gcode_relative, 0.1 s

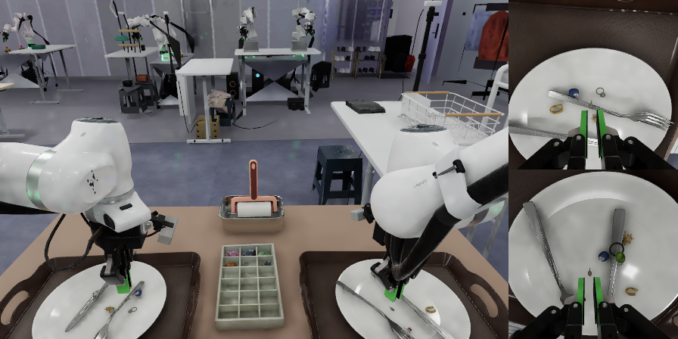R 390 -277 57, 0 0 -100, 43 -90 0, 14. L 400 274 68, -6 1 -100, -99 -9 5, 14. Camera -99 -4 572, 90 1 -44, 1 -100 -1

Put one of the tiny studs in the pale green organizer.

T1 G91 G1 X0.4 Y0.3 Z0.2 A0.0 B0.0 C0.0 S13.5
T2 G91 G1 X0.0 Y0.0 Z0.0 A0.0 B0.0 C0.0 S13.6
